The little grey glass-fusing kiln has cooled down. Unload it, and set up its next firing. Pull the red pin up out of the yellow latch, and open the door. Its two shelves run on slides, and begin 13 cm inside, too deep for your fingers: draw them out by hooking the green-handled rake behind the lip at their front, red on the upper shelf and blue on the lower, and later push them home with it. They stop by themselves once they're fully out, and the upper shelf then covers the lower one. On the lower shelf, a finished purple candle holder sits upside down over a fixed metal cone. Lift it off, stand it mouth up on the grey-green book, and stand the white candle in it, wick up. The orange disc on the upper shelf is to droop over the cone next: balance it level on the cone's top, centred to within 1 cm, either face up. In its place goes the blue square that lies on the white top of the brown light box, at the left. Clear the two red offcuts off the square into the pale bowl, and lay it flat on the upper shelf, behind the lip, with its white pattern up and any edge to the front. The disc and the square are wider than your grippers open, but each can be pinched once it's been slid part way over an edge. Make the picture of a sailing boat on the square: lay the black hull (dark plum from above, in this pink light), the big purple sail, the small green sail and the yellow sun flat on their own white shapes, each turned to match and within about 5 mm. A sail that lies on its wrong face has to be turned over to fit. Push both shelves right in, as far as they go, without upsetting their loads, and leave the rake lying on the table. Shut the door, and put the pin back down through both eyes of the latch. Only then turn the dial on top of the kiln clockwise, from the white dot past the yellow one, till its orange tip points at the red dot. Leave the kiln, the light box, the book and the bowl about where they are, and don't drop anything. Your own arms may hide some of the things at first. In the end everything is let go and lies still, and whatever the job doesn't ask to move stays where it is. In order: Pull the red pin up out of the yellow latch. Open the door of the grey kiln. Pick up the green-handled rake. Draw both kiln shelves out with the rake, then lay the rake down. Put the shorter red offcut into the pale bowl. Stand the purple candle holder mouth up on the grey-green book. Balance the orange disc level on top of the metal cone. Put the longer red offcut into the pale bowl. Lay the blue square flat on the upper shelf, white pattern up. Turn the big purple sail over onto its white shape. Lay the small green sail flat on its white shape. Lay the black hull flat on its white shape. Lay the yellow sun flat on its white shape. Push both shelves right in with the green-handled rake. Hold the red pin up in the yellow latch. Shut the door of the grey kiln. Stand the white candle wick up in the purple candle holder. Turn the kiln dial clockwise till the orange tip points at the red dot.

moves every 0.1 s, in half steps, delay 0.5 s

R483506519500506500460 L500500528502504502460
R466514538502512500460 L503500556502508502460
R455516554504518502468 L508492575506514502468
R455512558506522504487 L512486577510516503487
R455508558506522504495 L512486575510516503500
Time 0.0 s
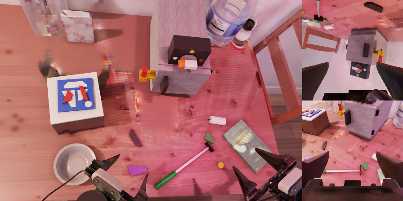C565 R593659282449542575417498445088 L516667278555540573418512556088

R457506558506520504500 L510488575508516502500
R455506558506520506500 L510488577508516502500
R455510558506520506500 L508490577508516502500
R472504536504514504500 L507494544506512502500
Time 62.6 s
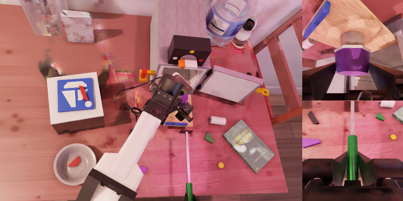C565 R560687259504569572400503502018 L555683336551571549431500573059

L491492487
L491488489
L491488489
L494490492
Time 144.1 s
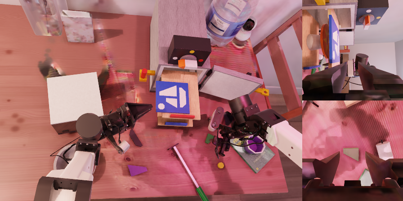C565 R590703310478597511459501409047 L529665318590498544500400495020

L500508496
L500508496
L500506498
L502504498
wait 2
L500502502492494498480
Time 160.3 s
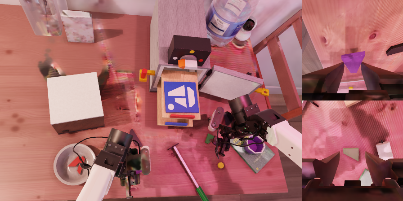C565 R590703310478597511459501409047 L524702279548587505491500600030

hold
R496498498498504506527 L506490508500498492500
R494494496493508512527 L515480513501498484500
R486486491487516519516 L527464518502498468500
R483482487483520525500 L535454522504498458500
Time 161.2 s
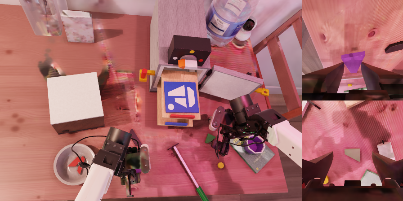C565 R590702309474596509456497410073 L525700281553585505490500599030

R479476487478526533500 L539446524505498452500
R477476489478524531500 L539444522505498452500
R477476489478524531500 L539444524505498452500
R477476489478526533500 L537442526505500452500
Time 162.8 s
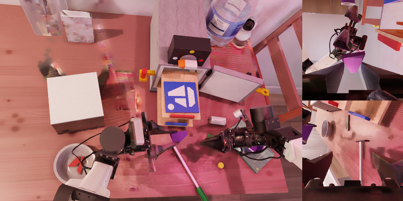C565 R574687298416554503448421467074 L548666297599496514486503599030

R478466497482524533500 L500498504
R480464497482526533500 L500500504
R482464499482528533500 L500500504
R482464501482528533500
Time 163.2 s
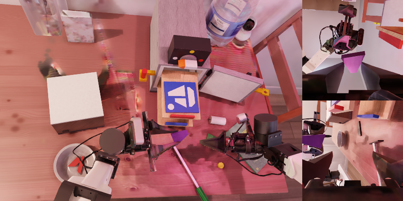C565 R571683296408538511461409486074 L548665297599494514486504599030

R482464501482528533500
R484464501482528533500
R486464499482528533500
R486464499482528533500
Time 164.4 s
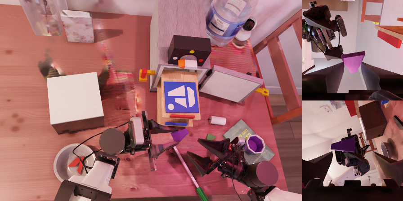C565 R559670290411497546518406529074 L548665298599494515485503599030

R502488502495510510500
R504492502498506506500
R504494502
R504496502
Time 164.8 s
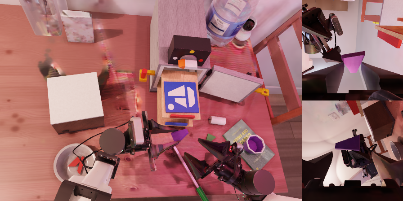C565 R557668290416492554530410533074 L548665298599494515485504599030

R504498502
R504498502
R504496502
R504496502
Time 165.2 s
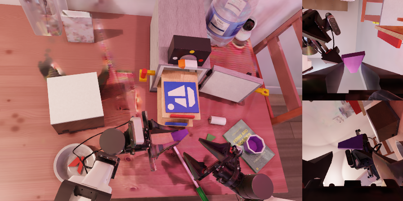C565 R557666290419490557535413534074 L548665298599494515485504599030

R504496502
R504494502
R504494502
R504496502
R504496502
R504496502
R504496502
R504496502
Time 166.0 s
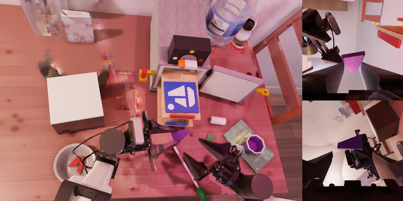C565 R557667290419490557535413534074 L548665298599494515485503599030

R493494512502498502500
R485490521500494502500
R485492517500494502500
R487496513
R487498513500496500500
R489496513
R493498510
R492498508
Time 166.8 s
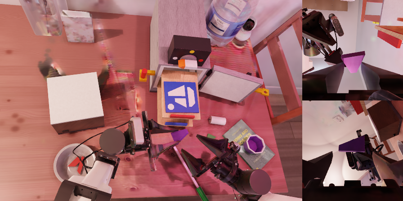C565 R555665292418489556535413535074 L548665298599494515485503599030

R492498508
R489498509
R494498508
R498498504
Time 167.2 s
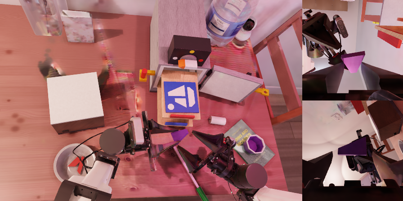C565 R552665294416489553534413536074 L548665298599494515485503599030

hold
R502498502500502502492
R502498502500502502492
R502498502500502502484
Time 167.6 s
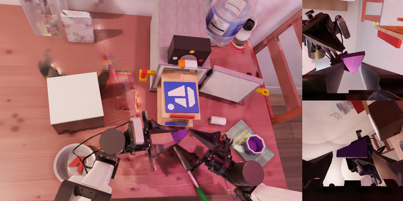C565 R550665296416489553534413536074 L548665298599494515485504599030

R504496502500502502484
R504496502500502502484
R502500500500500500484
R502500500500500500492
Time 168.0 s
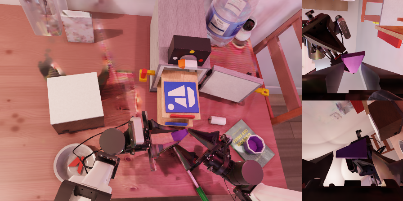C565 R550665296416489553534413537070 L548665298599494515485504599030

R502500500500500500492
R502500500500500500492
hold
hold
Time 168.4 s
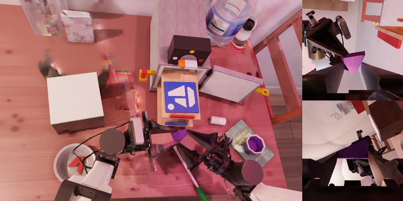C565 R550665296416489553534413536056 L548665298599494515485504599030

hold
L500498500500500500514
L500498500500500500510
hold
R502496502
hold
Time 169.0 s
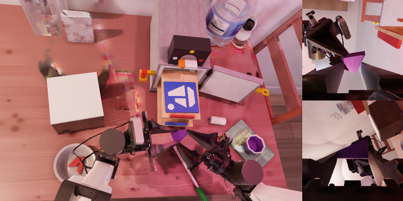C565 R550665296416489553534413536056 L548665298599494515485504599030

hold
hold
hold
hold
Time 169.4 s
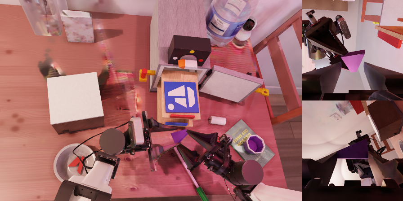C565 R550665296416489553534413537056 L548665298599494515485504599041

hold
L474502497
L446504491
L436516500505500510500
L443526509509500521500
L465542524512498533500
L480554531514498539500
R502496502502500494490 L488562535514498543500
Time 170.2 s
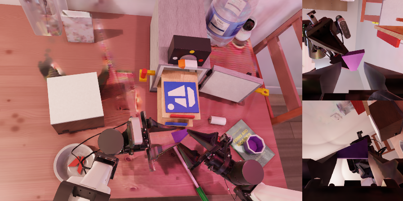C565 R550665296416489553534413536056 L545665298599494516484504599041

R504494504503500486490 L486564537513496545500
R506494508507500474490 L484562537515498545500
R507498510508500464490 L484562537515500545500
R509498513508498456490 L484558531514506543500
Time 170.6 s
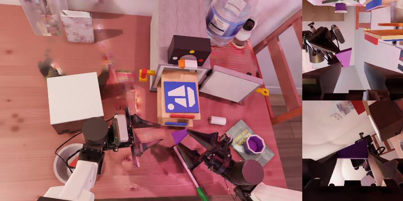C565 R550665296416489553534413536056 L536669302598507518482496598041

R509500513509498454490 L483554525514510543500
R509504511509498452490 L483550513510520539500
R511504511509498452490 L486546505508526537500
R513502511511498453490 L484540493504532534500
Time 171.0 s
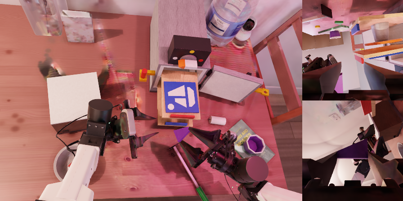C565 R551662297415495553527410533056 L534679309592531522483482597041

R513502511511498455490 L485536489502536530500
R513502513511498455490 L487530481498540528500
R515502517511500453490 L487530477497540526500
R515504519511500453490 L487526473495540524500
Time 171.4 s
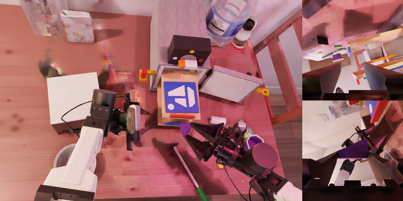C565 R553659300416513552502404528056 L531687315583552519496471596041

R513506519511500453490 L487524473493540522500
R509510521511498453490 L488522471493542522500
R509512523513498455490 L488522469491542522500
R507516526513498455490 L486522471491542524500
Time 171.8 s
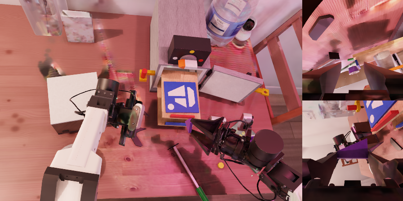C565 R555657302421531552476405521056 L529693315573568504522470593041

R504516528513498455490 L486522471491540524500
R502520530513500453490 L484520471491540522500
R502522532511500453490 L484520471491540522500
R500526536511500455490 L484518473491538522500
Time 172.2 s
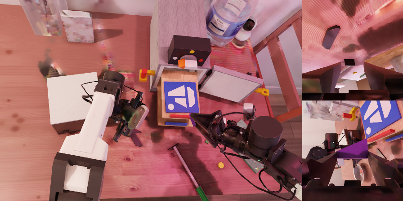C565 R557656306431548554451414515056 L526696313561578487548476584041

R500528538513498455490 L486518473491534520500
R498530540513498453490 L489514475491526514500
R498530540513498453490 L491510479491520512500
R498530540513500455490 L495506486492510506500
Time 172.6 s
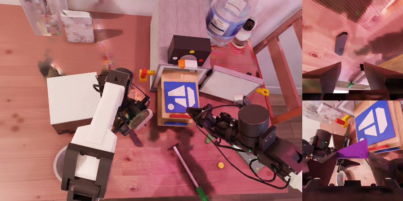C565 R556658312445561557430429508056 L524700310544585472571487570041

R498530540511500455490 L497504486492504504500
R498528540511500455490 L497504488494502502500
R500526534510500459490 L497502490494502500500
R503520526508500468490 L499502490494502500500
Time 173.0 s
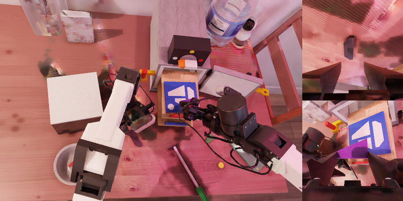C565 R555663320461569561414449502056 L522702308528589464583496555041

R503514520507500474490 L499502490494500500500
R501512518505500476490 L499502488494500500500
R501514516505500478490 L499504488494500500500
R501514514503500480490 L500502492
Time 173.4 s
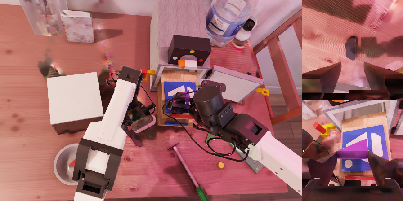C565 R553667327479572566404473499056 L522702307525589462585499552041

R503510510503500484490 L500500492
R503510510503500484490 L500500492
R501510512505500482490 L500500492
R501510510505502484490 L500500492
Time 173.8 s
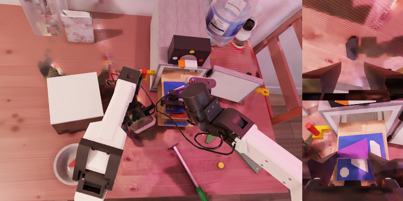C565 R553670331488572569401487497056 L522703307524589462585499552041

R504508504503502490490 L499500490494500500500
R504504500500502494490 L499500490494500500500
R504504500 L501500490494500500500
R504504500 L499500490494500500500
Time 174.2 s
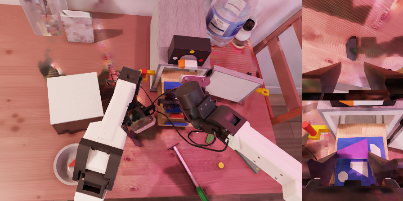C565 R552671334493571570400494496056 L522703307524589462585499552041

R504506500 L499500490494500500500
R504504500 L499500490494500500500
R504504500 L499500490494500500500
R504504500 L499502490494500500500
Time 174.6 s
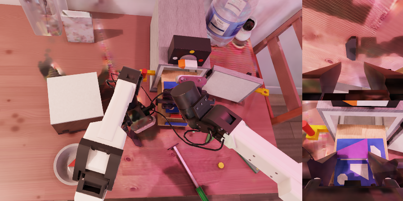C565 R552671334496571571400498496056 L522703307524589462585499552041

R504504500 L500502492
R504504500 L502502494
R502504500 L500502494
L500502494
L500502494
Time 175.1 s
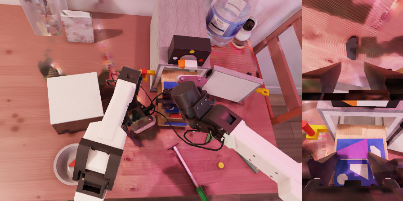C565 R552671334496571570400498496056 L522703307524589462585499552041

L500502496
L500502496
L502500496
L502502496
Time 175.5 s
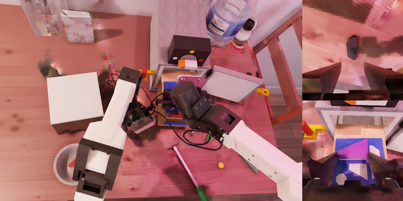C565 R553672334498571571400500497056 L522703307524589461585499552041

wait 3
R500508500 L500516500
R498518500 L500532500
R498522502 L502538502498498500500
R498520502 L502534504
R498510502 L504530502
L504528500
R500500502500500500514 L504516500
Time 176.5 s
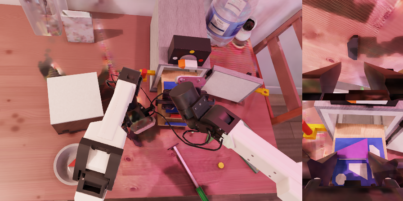C565 R553673334498571570400500497056 L521704306524588460586500552041

R500500502500500500508 L502508502
hold
hold
hold
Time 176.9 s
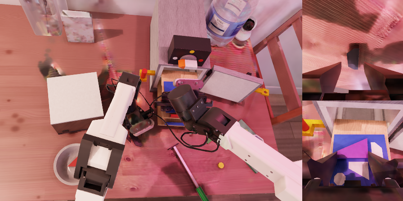C565 R553676334498571571400501497056 L521710306524588459586501552041

hold
L502500500500498498492
L502500500500498500492
L500498500502500500484
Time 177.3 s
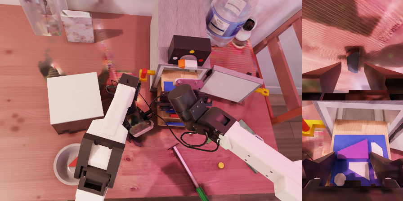C565 R553676335498571571400501497064 L522712306524588460585500552041

L500498502502500500484
L500498502502500500484
L500496502502500500487
L500496502502500500487
L500496502502500500492
L498496502502500500492
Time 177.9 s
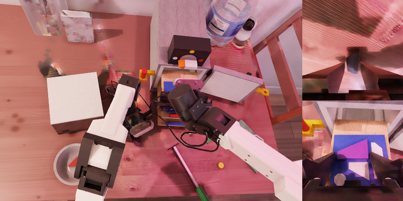C565 R553676335498571571400501497064 L522712306525588460585500553024

L498496502502500500492
hold
R498484496
R500466494
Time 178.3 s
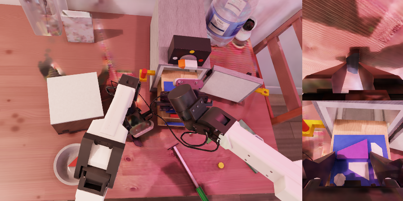C565 R553676335498571571400501497064 L522712306525588460585500553020

R501446480
R502436466
R501454474
R499466478
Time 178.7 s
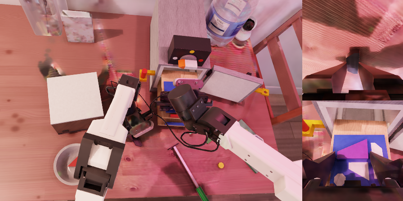C565 R553676335499571571400501497064 L522712306525588460585500553020

R501470478
R503474486 L500484500
R500486492 L500472500
R500496496 L500466500
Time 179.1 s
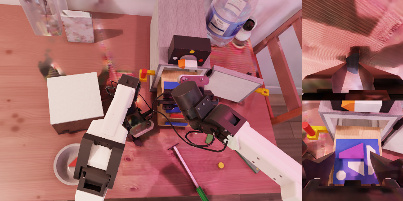C565 R553666332498571571400501497064 L522712306525588460585500553020

L498474498
L498480496
L498482498
L500482498
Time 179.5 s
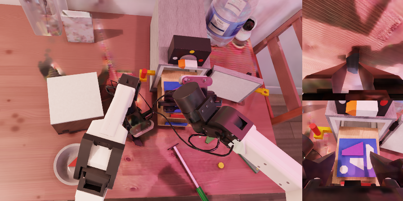C565 R553662329498571570400501496064 L522711306525588461585499553020

L500482498
L500482498
L498484498
L498490498
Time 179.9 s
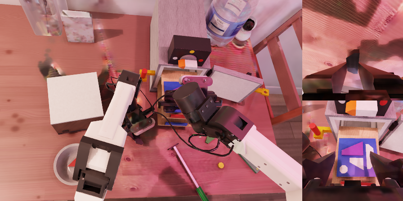C565 R553662329498571570400501496064 L522706306525588461585499553020

L498496500
hold
hold
hold
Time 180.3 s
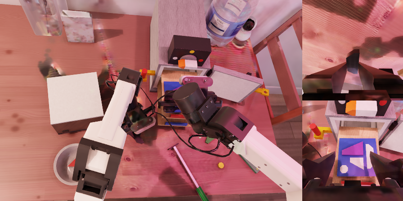C565 R553661328499571571400501497064 L522703306525588461585499553020

hold
hold
hold
hold
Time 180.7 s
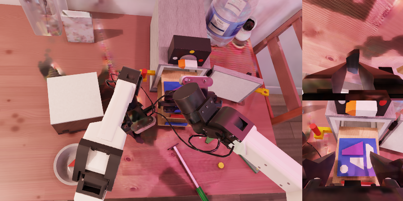C565 R553661328498571571400501497064 L522702306525588461585499553020

R515510489500490500492 L500500498498494500490
R529518476500480500492 L498500496498486500490
R540520468502468502495 L498498494500474500490
R542522466504462502500 L500494496502468498490
R527514476504468502500 L504492500502474496490
R526514473502468502500 L504494500502472496490
R536520466502464502500 L504494496502466496490
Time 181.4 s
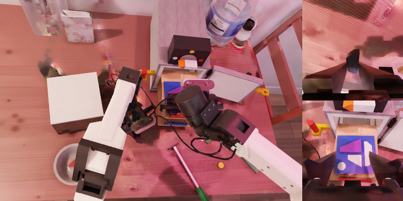C565 R555663326497571570400502494059 L521702305525588460584501554020

R532518472502468502500 L504492498502470496490
R530518474504466502500 L504492500502468496490
R534526468504460502500 L502494498502464496490
R525520477502468502500 L504494502502472496490
